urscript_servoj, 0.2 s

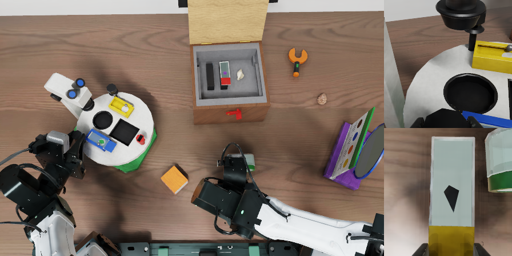R joints 65 79 36 -32 27 59, 178 -57 64, 51 1 -86, 2 -100 1, 25. L joints 42 61 13 20 56 24, 277 318 164, 93 -27 -26, -27 -96 0, 25. Camera 19 23 914, 35 2 -94, 0 -100 -2
servoj([1.1372, 1.3858, 0.6358, -0.5575, 0.4698, 1.0278]) # right
rq_move(186) # right
servoj([0.7293, 1.0646, 0.2299, 0.3446, 0.9724, 0.4233]) # left
rq_move(186) # left

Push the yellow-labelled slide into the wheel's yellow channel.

servoj([1.1054, 1.3914, 0.6869, -0.5527, 0.4314, 0.9212]) # right
rq_move(255) # right
rq_move(197) # left
